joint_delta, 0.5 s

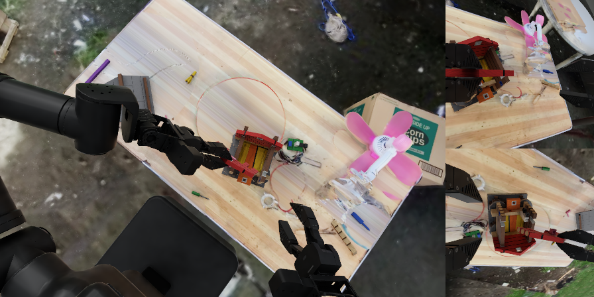R joints -4 -54 -8 -141 5 26 81, 413 -175 274, 39 55 -74, 81 18 55, 57. L joints -125 61 -116 -132 63 35 -20, 423 48 271, 35 -59 -73, -91 -4 -40, 12. Camera 342 -12 985, 14 11 -98, 62 -78 0

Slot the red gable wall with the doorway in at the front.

R500500500500500500500501 L497318565679793635560488
